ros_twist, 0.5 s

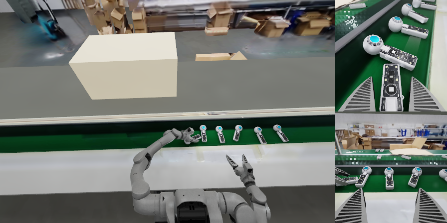R 344 -429 160, 93 -1 -36, -1 -100 0, 119. L 592 -164 26, 28 -66 -70, -92 -39 0, 83. Camera -82 78 1270, 63 1 -78, -2 -100 -3

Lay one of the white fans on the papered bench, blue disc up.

right_twist: {linear: {x: 0.000, y: 0.000, z: 0.000}, angular: {x: 0.00, y: 0.00, z: 0.00}}
right_gripper: {position: 0.119}
left_twist: {linear: {x: 0.000, y: -0.002, z: 0.000}, angular: {x: 0.01, y: 0.00, z: -0.01}}
left_gripper: {position: 0.077}
